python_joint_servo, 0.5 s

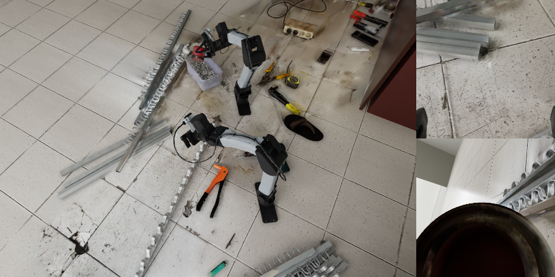R joints -72 77 54 -39 -74 2, 236 -512 221, 95 18 -24, -13 -46 -88, 73. L joints -43 94 68 -15 6 5, 331 -21 165, 47 -59 -65, -78 -63 0, 98. Camera 325 724 1282, -6 -53 -85, -99 11 0
right.servo_j([-1.252, 1.352, 0.935, -0.683, -1.298, 0.041])
right.gripper.move(0.073)
left.servo_j([-0.750, 1.645, 1.191, -0.265, 0.109, 0.092])
left.gripper.move(0.098)

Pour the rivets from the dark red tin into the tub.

right.servo_j([-0.933, 1.092, 0.768, -0.451, -1.058, 0.007])
right.gripper.move(0.067)
